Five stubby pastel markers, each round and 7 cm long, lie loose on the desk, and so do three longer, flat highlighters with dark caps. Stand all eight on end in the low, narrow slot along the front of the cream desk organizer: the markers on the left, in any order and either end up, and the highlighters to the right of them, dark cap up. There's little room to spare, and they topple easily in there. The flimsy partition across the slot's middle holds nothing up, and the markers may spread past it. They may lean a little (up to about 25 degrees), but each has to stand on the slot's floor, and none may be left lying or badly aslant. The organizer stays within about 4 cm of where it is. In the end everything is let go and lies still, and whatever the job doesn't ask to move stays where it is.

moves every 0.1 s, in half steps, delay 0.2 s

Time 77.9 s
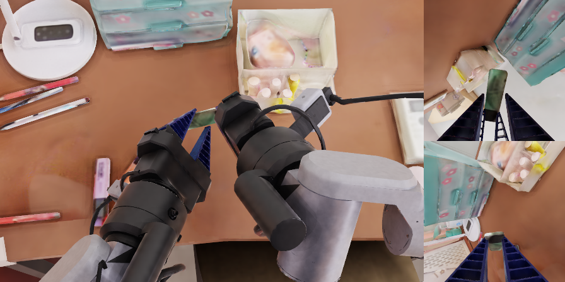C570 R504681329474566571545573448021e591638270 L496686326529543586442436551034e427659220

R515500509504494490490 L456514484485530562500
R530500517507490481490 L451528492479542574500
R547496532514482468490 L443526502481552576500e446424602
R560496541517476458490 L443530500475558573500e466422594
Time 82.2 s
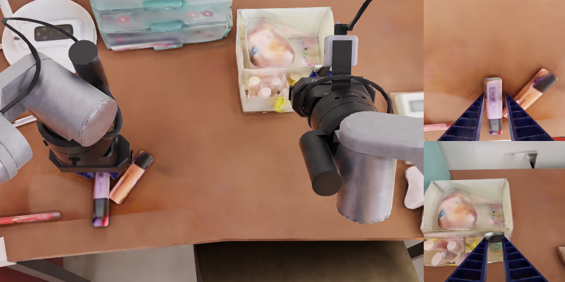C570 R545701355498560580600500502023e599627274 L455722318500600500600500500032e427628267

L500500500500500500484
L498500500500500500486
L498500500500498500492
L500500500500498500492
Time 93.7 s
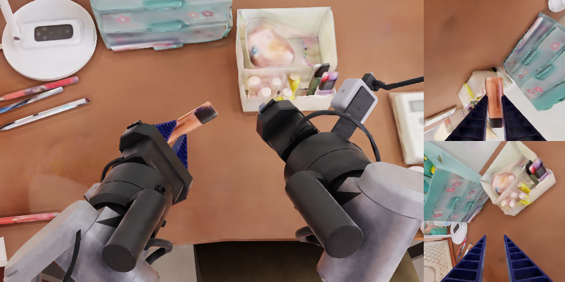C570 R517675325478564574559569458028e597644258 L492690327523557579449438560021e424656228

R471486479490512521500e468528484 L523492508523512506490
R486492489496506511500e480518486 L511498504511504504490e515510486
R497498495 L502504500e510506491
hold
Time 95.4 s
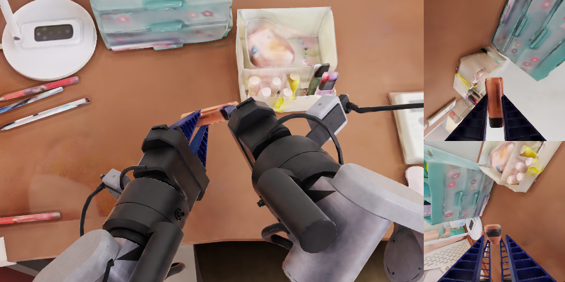C570 R507679327473565571542574448033e589651256 L497687329528543586457425551021e427659223

R497502504
R496498501
hold
hold
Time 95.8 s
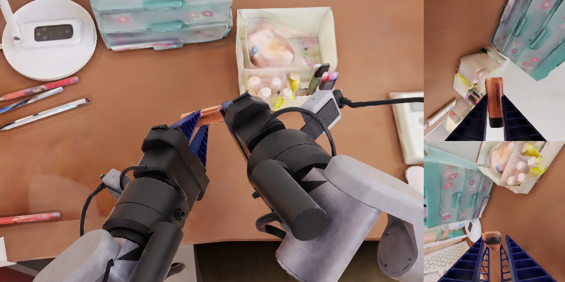C570 R507681329474565571542574448033e588651256 L497687329528543586457425551021e427659223

R498500500500498500492
R498500500500500500492
R500500500500500500484
R500500500500500500484
R500502498498500500486
R500502498498500500492
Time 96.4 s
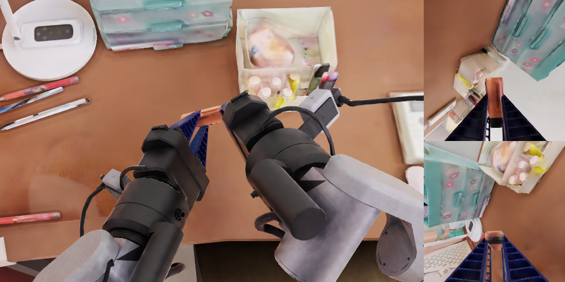C570 R506680329473564572543575449022e587651257 L497687329528543586457425551021e427659223

R500502500500500500492
R500502500500500500492
hold
hold
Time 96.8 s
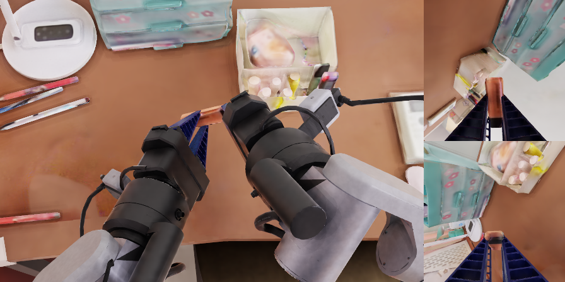C570 R506680329473565571543574449021e587651257 L497687329528543586457425551021e427659223

hold
L500498500500500500514
L500498500500500500513
L500498500500500498509
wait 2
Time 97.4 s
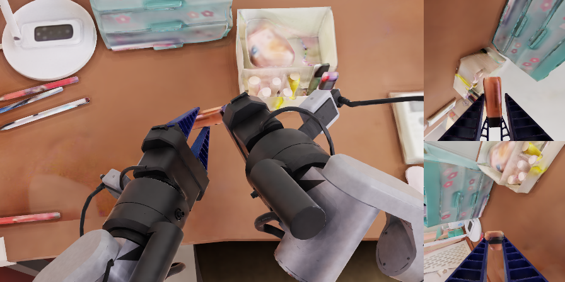C570 R506681329473565571543574448021e587651257 L497687330528542586457425551034e427658223

hold
L495494483
L490484466
L463478465499502508500
L440476470499504516500
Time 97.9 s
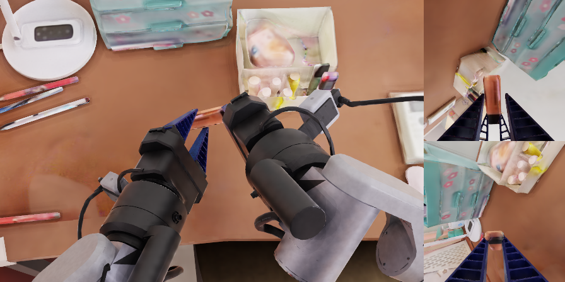C570 R506681329473565571543574448021e588651257 L496685326528543586457426551034e423657221

R511500508504494489490 L410472483500504524500
R524500516508488479490 L393472488497504530500e420442490
R536502526512482464490 L399472495499504528500e433444491
R545504532516476452490 L414476495498504524500
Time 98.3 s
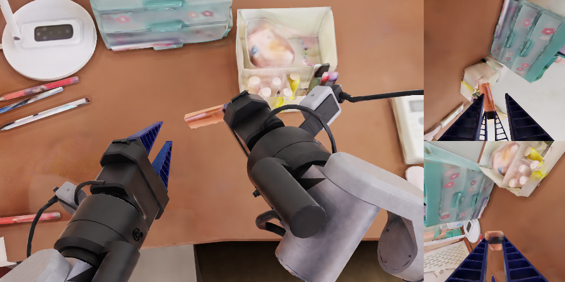C570 R508681330475565572548573452021e589649258 L481682322523548584469421554034e412650219

R560506543518470440490 L436484495497502518500
R572508551520466428490 L457484501500502512500
R574504553519466426490e515458533 L482492499
R572504553514468427490e509464528 L496494501
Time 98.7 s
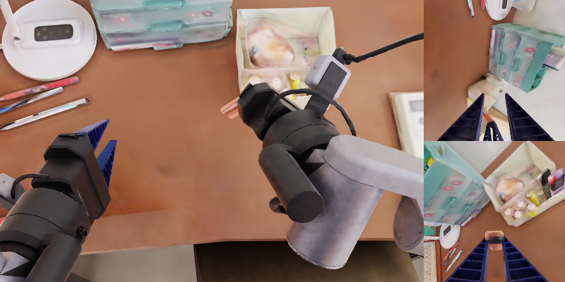C570 R521682339487562577586546477021e593640266 L463678320517554583485419556034e400639218

R561504545508474439490
R552504537507478448490
R536504526504484462490
R527504519503490472490
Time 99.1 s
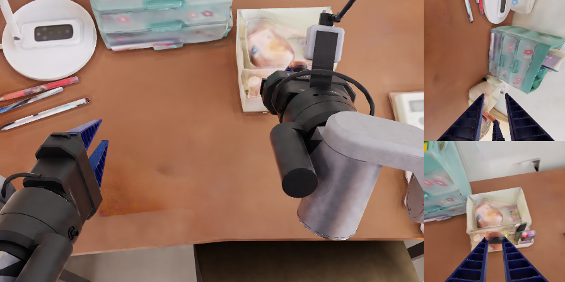C570 R534683349499559581600502500021e596633272 L462677320517554583485418556034e399637218

R512500510502496486490
R506500503
hold
hold
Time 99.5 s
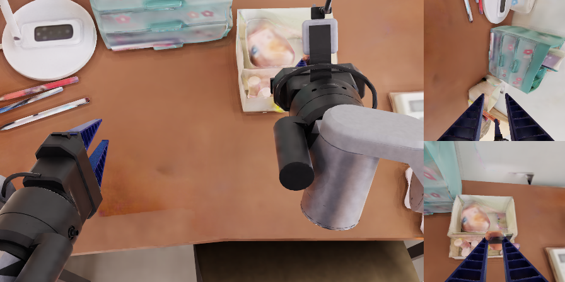C570 R538683351503558582599490504021e596631274 L462677321517553583485418556034e399637218

hold
R500520500
R500538500
R501558494
R501566494
R503566494
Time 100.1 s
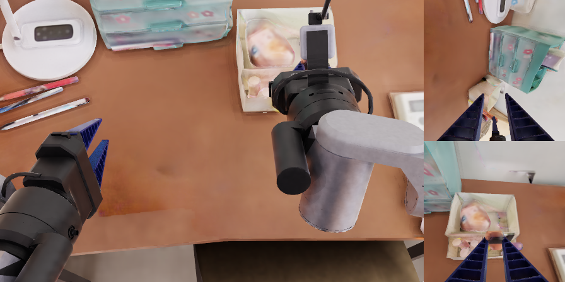C570 R538689351502557582599491504021e595633273 L462677321517553583485418556034e399637218

R505560495498500502490
R509544497496500510490
R513534498498500514490
R512516500499502508490e511512482
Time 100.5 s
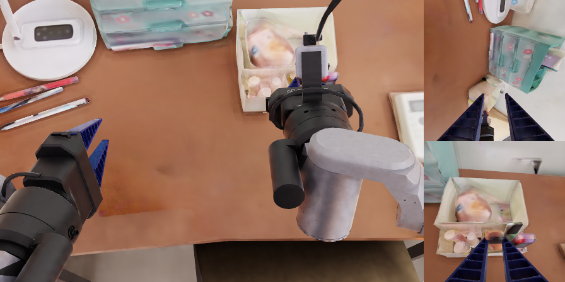C570 R537699351501558582600493504021e593637270 L462677321517553583485418556034e399637218

R507508497e502510488
hold
hold
hold
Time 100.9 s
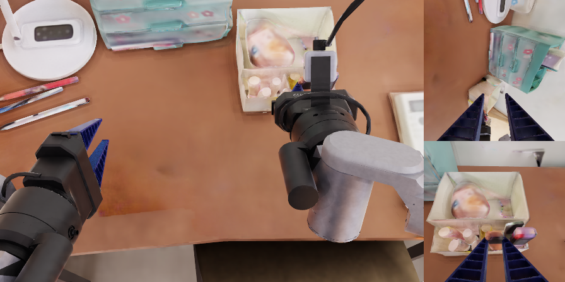C570 R539702351499558581600497504021e595638267 L462677321517553583485418556034e399637218

R500500500500500500514
R500500500500500500507
hold
hold
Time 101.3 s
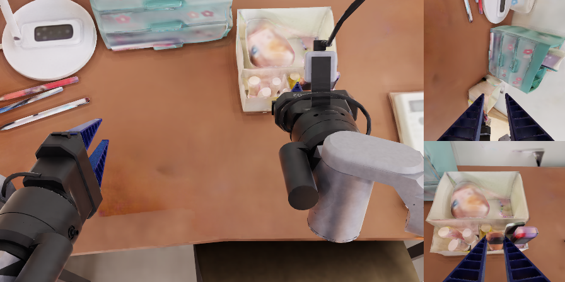C570 R539702351499558581600497504027e595638267 L462677321517553583485418556034e399637218

hold
hold
hold
R501486494
R500472488
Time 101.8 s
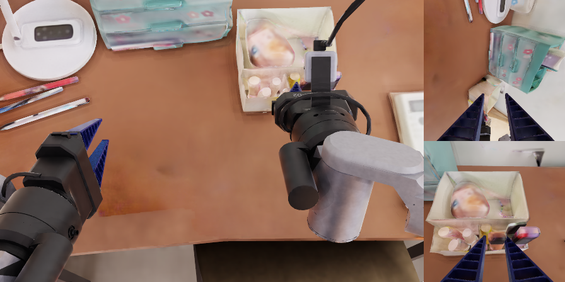C570 R539702351499558581600497504028e596638267 L462677321517553583485418556034e399637218

R503454480
R502440474500498500500
R507426469498492502500
R510418465495488503500
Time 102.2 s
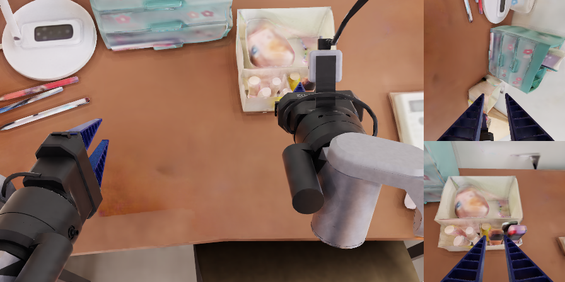C570 R540694346499559581600497504028e600635267 L462677321517553583485418556034e399637218

R513422470497490504500e549460488
R509432473499490504500e539466484
R510456479497494504500
R507468485498494502500
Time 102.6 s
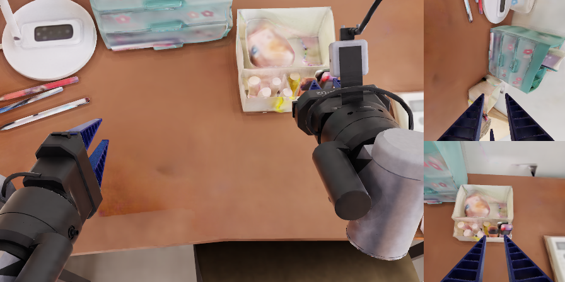C570 R542679340491561579599499512028e608627266 L462677321517553583485418556034e399637218

R503484492
R500494500
hold
hold
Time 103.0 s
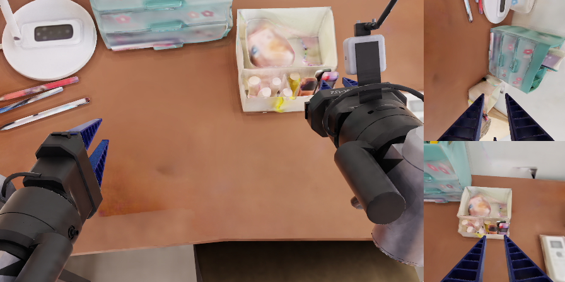C570 R543675338489562578599500514028e612623264 L462677321517553583485418556034e399637218

hold
hold
hold
hold
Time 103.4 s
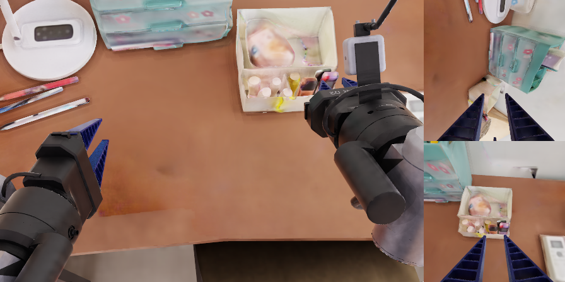C570 R543675338489562578599500514028e612623264 L462677321517553583485418556034e399637218

hold
hold
hold
hold
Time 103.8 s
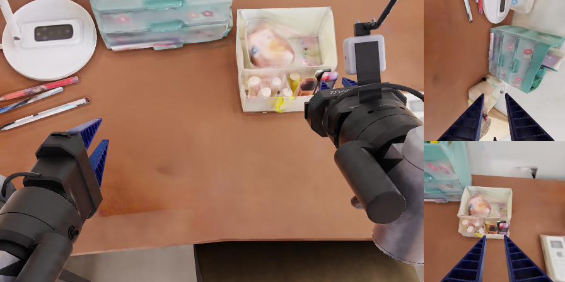C570 R543675338489562578599500514028e612623264 L462677321517553583485418556034e399637218

hold
hold
hold
hold
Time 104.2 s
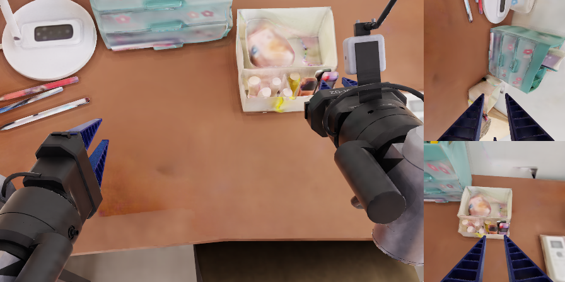C570 R543675338489562578599500514028e612623264 L462677321517553583485418556034e399637218

done
